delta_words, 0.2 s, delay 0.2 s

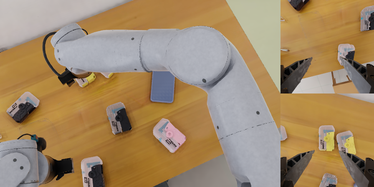R -170 914 316, -8 99 11, 80 0 61, 68. L -231 870 22, 0 100 0, 99 0 16, 78. Camera 987, 0 96 27, 100 0 0

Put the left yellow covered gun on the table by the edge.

R left 8 down 3 away 3 tipaway 0 close 1 L open 1
